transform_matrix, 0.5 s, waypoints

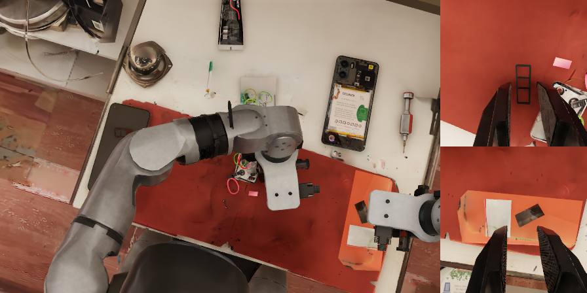R 225 -233 75, -7 40 -91, 99 15 -1, 24. L 242 -56 19, -26 -10 -96, -40 91 1, 21. Camera 101 -11 932, 18 6 -98, 30 -95 0
right matrix: -0.131 0.989 -0.072 0.225 0.904 0.149 0.402 -0.233 0.408 -0.013 -0.913 0.075; gripper: 0.024
left matrix: -0.877 -0.404 -0.260 0.242 -0.391 0.915 -0.100 -0.056 0.278 0.014 -0.960 0.019; gripper: 0.021

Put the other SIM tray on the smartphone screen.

right matrix: -0.129 0.989 -0.073 0.224 0.903 0.148 0.403 -0.233 0.409 -0.014 -0.912 0.075
left matrix: -0.876 -0.409 -0.255 0.243 -0.397 0.912 -0.100 -0.055 0.273 0.014 -0.962 0.013
